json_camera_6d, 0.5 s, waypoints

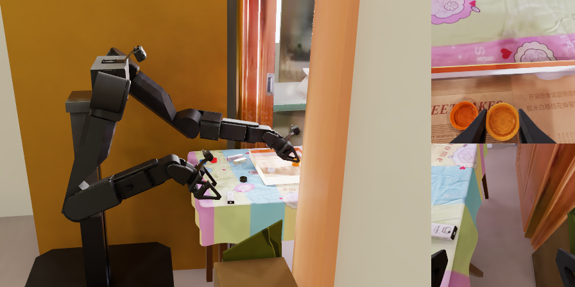R -1 154 1589, 82 49 30, 14 34 -93, 99. L 335 64 1984, 76 60 26, 7 33 -94, 29. Camera 791, 0 -94 -34
{"right": {"position": [-0.001, 0.154, 1.589], "rotation": [0.555, -0.805, -0.209, 0.140, 0.339, -0.930], "gripper": 0.099}, "left": {"position": [0.335, 0.064, 1.984], "rotation": [0.649, -0.732, -0.207, 0.067, 0.326, -0.943], "gripper": 0.029}}

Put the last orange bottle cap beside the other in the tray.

{"right": {"position": [-0.001, 0.154, 1.590], "rotation": [0.556, -0.805, -0.208, 0.141, 0.337, -0.931], "gripper": 0.099}, "left": {"position": [0.341, 0.086, 1.987], "rotation": [0.659, -0.720, -0.218, 0.057, 0.337, -0.940], "gripper": 0.019}}
